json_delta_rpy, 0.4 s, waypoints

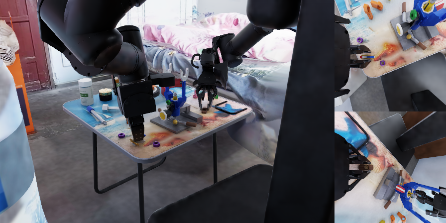R 345 -151 18, -40 54 -74, 81 59 0, 19. L 307 197 36, -3 -10 -99, -92 39 -1, 22. Camera -349 657 461, 69 -61 -40, -66 -75 0

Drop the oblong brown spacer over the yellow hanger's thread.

{"right": {"position": {"x": -0.3, "y": -0.1, "z": 0.0}, "rotation": {"roll": 0.0, "pitch": 0.0, "yaw": 0.1}, "grip": 0.00}, "left": {"position": {"x": -2.2, "y": -0.3, "z": -7.0}, "rotation": {"roll": 0.0, "pitch": 0.1, "yaw": 0.0}}}
